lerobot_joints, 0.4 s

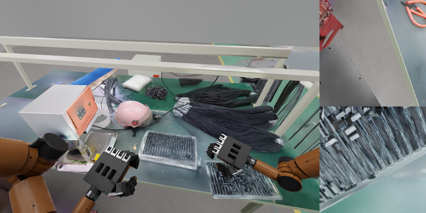R joints 133 -38 -25 79 -95 -70 -31, 517 -321 50, 17 2 -99, -95 -27 -17, 41, tips -97 -77 146, -97 -115 149, -74 -136 148, -38 -90 42, -19 -109 35. L joints -123 -91 20 99 73 -111 85, 397 115 159, 17 -37 -92, 98 17 11, 41, tips -94 77 146, -98 118 149, -73 135 148, -37 90 43, -18 109 35. Torso joints 583. Base. Head 0 39. Camera 95 -1 787, 78 0 -63, 0 -100 0
{"right_j1.pos": 133.3, "right_j2.pos": -38.1, "right_j3.pos": -24.8, "right_j4.pos": 78.8, "right_j5.pos": -94.7, "right_j6.pos": -70.4, "right_j7.pos": -30.9, "right_grip.pos": 28, "right_thumb_x.pos": -97.0, "right_thumb_y.pos": -76.7, "right_thumb_z.pos": 146.3, "right_index_x.pos": -96.5, "right_index_y.pos": -115.2, "right_index_z.pos": 148.9, "right_middle_x.pos": -74.4, "right_middle_y.pos": -135.6, "right_middle_z.pos": 148.5, "right_ring_x.pos": -37.5, "right_ring_y.pos": -90.5, "right_ring_z.pos": 41.6, "right_little_x.pos": -18.6, "right_little_y.pos": -108.9, "right_little_z.pos": 35.2, "left_j1.pos": -123.1, "left_j2.pos": -90.9, "left_j3.pos": 19.7, "left_j4.pos": 98.6, "left_j5.pos": 72.6, "left_j6.pos": -111.0, "left_j7.pos": 85.0, "left_grip.pos": 27, "left_thumb_x.pos": -94.4, "left_thumb_y.pos": 76.5, "left_thumb_z.pos": 146.4, "left_index_x.pos": -98.3, "left_index_y.pos": 118.0, "left_index_z.pos": 148.8, "left_middle_x.pos": -73.3, "left_middle_y.pos": 134.8, "left_middle_z.pos": 148.0, "left_ring_x.pos": -36.6, "left_ring_y.pos": 90.3, "left_ring_z.pos": 43.0, "left_little_x.pos": -18.5, "left_little_y.pos": 109.2, "left_little_z.pos": 34.6, "t1.pos": 583.1, "forward.pos": 0.0, "left.pos": 0.0, "turn_left.pos": 0.0, "pan.pos": 0.0, "tilt.pos": 39.2}

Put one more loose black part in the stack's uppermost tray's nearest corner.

{"right_j1.pos": 124.7, "right_j2.pos": -44.1, "right_j3.pos": -18.6, "right_j4.pos": 85.1, "right_j5.pos": -78.5, "right_j6.pos": -77.3, "right_j7.pos": -48.8, "right_grip.pos": 27, "right_thumb_x.pos": -97.0, "right_thumb_y.pos": -76.7, "right_thumb_z.pos": 146.3, "right_index_x.pos": -96.9, "right_index_y.pos": -115.6, "right_index_z.pos": 149.0, "right_middle_x.pos": -74.4, "right_middle_y.pos": -135.6, "right_middle_z.pos": 148.5, "right_ring_x.pos": -37.6, "right_ring_y.pos": -90.6, "right_ring_z.pos": 41.8, "right_little_x.pos": -18.7, "right_little_y.pos": -109.0, "right_little_z.pos": 35.0, "left_j1.pos": -123.1, "left_j2.pos": -90.9, "left_j3.pos": 19.7, "left_j4.pos": 98.6, "left_j5.pos": 72.6, "left_j6.pos": -111.0, "left_j7.pos": 85.0, "left_grip.pos": 26, "left_thumb_x.pos": -94.6, "left_thumb_y.pos": 76.5, "left_thumb_z.pos": 146.4, "left_index_x.pos": -98.5, "left_index_y.pos": 118.2, "left_index_z.pos": 148.7, "left_middle_x.pos": -73.3, "left_middle_y.pos": 134.7, "left_middle_z.pos": 148.0, "left_ring_x.pos": -36.7, "left_ring_y.pos": 90.5, "left_ring_z.pos": 43.3, "left_little_x.pos": -18.4, "left_little_y.pos": 109.2, "left_little_z.pos": 34.9, "t1.pos": 583.1, "forward.pos": 0.0, "left.pos": 0.0, "turn_left.pos": 0.0, "pan.pos": 0.0, "tilt.pos": 39.2}
